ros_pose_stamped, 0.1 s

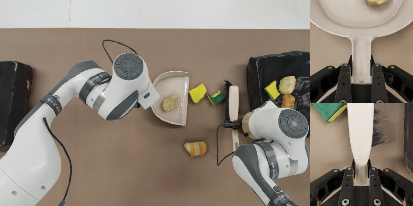R 499 -320 56, 1 -2 -100, -9 -100 2, 24. L 632 60 63, -2 -3 -100, -100 10 2, 30. Camera 496 25 856, 12 -4 -99, -1 -100 3
right_pose: {position: {x: 0.4988, y: -0.3195, z: 0.0558}, orientation: {x: 0.999, y: -0.044, z: 0.004, w: 0.008}}
right_gripper: {position: 0.0238}
left_pose: {position: {x: 0.6315, y: 0.0598, z: 0.0634}, orientation: {x: 0.672, y: -0.740, z: 0.004, w: 0.016}}
left_gripper: {position: 0.0304}

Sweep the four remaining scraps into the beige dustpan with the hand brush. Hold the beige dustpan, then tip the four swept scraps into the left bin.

right_pose: {position: {x: 0.5106, y: -0.2670, z: 0.0517}, orientation: {x: 0.999, y: -0.048, z: -0.002, w: 0.001}}
right_gripper: {position: 0.0003}
left_pose: {position: {x: 0.6320, y: 0.0449, z: 0.0632}, orientation: {x: 0.672, y: -0.741, z: 0.002, w: 0.009}}
left_gripper: {position: 0.0004}
